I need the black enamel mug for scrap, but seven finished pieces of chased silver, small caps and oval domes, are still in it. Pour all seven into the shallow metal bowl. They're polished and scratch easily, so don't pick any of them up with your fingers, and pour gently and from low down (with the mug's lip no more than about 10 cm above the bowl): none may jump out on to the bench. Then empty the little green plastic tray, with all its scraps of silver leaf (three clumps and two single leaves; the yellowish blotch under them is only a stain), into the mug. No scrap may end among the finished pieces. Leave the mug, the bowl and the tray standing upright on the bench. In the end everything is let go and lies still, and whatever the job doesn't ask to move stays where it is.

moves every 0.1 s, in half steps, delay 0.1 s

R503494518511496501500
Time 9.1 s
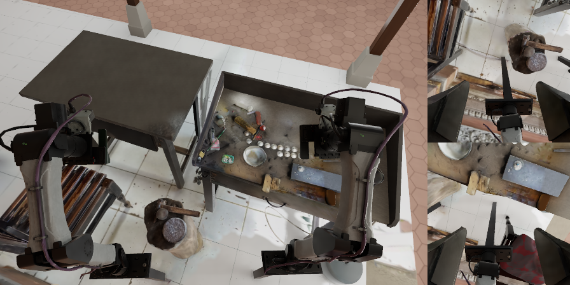C558 R584670346498587549600500504087 L409670338501588548600499501087

R507488538523492501500
R541504538537498504500
R574516530548504507500
R606522512558514506500
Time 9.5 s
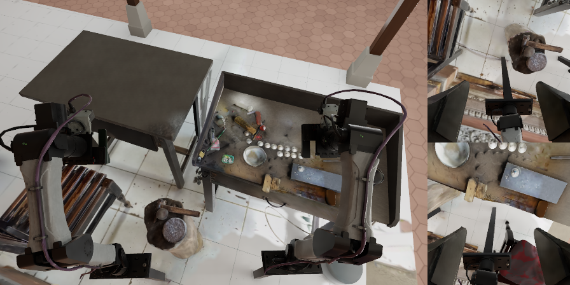C558 R588674348498585553600501501087 L409670338501588548600499501087

R617516513569516500500
R623516520575516494500
R628514524578516487500
R633506527579514477500
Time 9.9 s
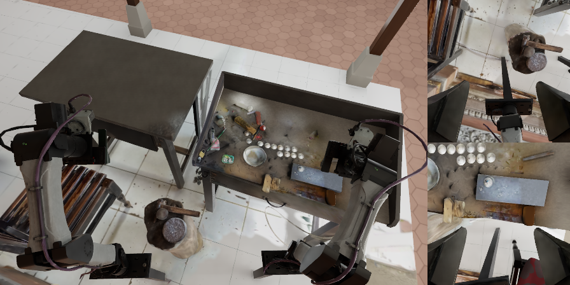C558 R609687343508571569598507481087 L409670338501588548600499501087

R637496526578514468500
R637488524577514458500
R638480522575514451500
R633484519570514448500
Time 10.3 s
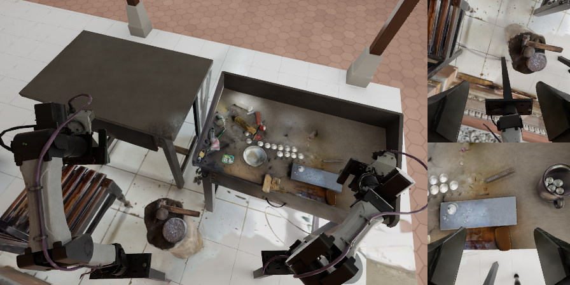C558 R631700341527550583594508465087 L409670338501588548600499501087

R634492516562516448500
R617514513548514459500
R602524513540510465500
R580512518531506470500
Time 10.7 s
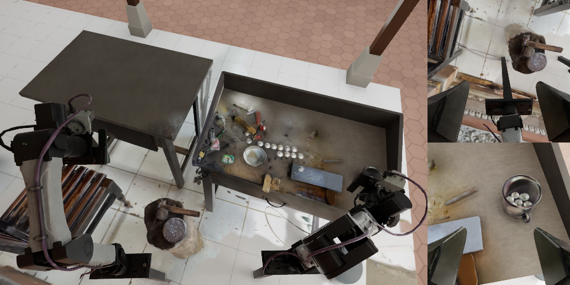C558 R650715340543530585589504454087 L409670338501588548600499501087

R564506519526504474500
R544496522521502479500
R532502522516500485500
R520492517511500488500
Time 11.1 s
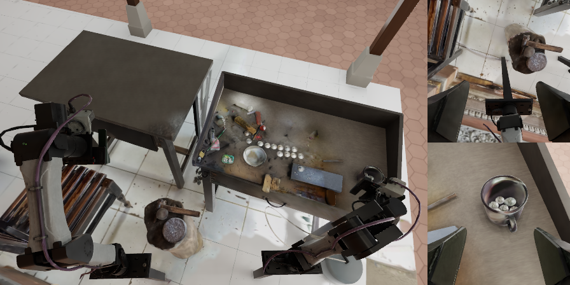C558 R659724342547522585587503451087 L409670338501588548600499501087

R514480512509500489500
R513468509509500489500
R512470507508500491500
R511474507508500493500
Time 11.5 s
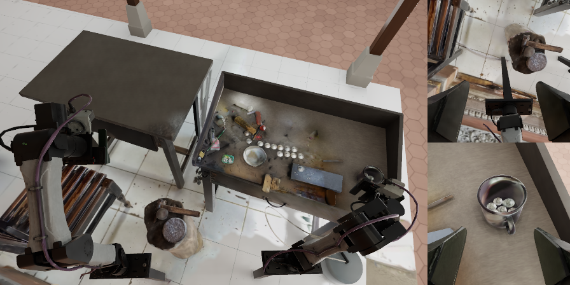C558 R660725342548520586587503451087 L409670338501588548600499501087

R509476508507500494500
R509478508507500494500
R507484504505500494500
R507488504
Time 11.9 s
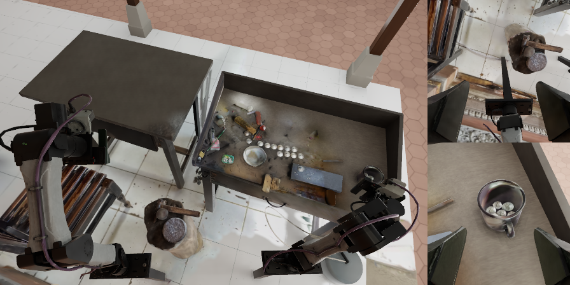C558 R661724343548517586587502450087 L409670338501588548600499501087

R505492503
R502498501
hold
R500504500
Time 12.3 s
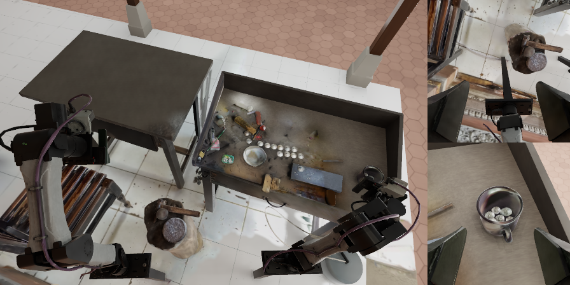C558 R662722343549515586587501450087 L409670338501588548600499501087

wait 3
R507500508501500496500
R515496514503500491500
R516526518504500493500
R511552517501502498500
R505556515
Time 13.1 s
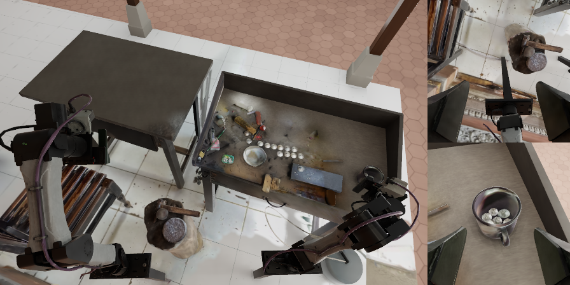C558 R664726345549514586587501451087 L409670338501588548600499501087

R509546524500502500500
R518530534499502498500
R519516530
R518512532
